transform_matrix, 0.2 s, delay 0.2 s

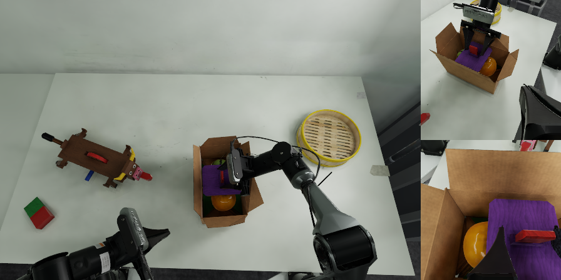R 305 -45 149, -8 73 -68, 99 12 2, 55. L 117 97 313, 38 -70 -61, -87 -50 2, 0. Camera 62 -21 943, 42 2 -91, 2 -100 -2
right matrix: -0.098 0.992 -0.080 0.305 0.673 0.125 0.729 -0.045 0.733 0.018 -0.679 0.149; gripper: 0.055
left matrix: 0.318 -0.869 0.380 0.117 -0.520 -0.495 -0.696 0.097 0.793 0.024 -0.609 0.313; gripper: 0.000

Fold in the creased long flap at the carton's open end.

right matrix: -0.114 0.993 -0.003 0.303 0.670 0.079 0.738 -0.058 0.734 0.082 -0.674 0.200; gripper: 0.056
